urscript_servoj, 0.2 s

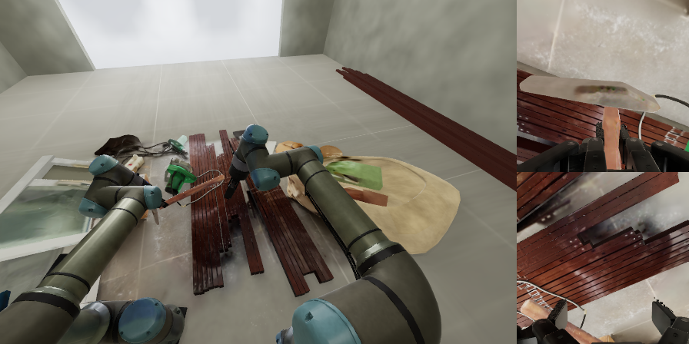R joints 111 -90 92 -104 -72 -56, 424 80 352, 6 36 -93, -98 17 0, 88. L joints 93 -104 119 -116 -107 53, 417 391 247, 20 -27 -94, 77 63 -2, 17. Camera -87 -52 979, 70 2 -71, 4 -100 0
servoj([1.9392, -1.5793, 1.6138, -1.8145, -1.2589, -0.9847]) # right
rq_move(0) # right
servoj([1.6201, -1.8182, 2.0784, -2.0272, -1.8650, 0.9191]) # left
rq_move(205) # left

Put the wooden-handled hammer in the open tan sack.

servoj([2.0158, -1.4612, 1.4957, -1.7803, -1.2485, -1.0738]) # right
servoj([1.4592, -1.8090, 2.0356, -1.9560, -1.8920, 1.0447]) # left
rq_move(254) # left
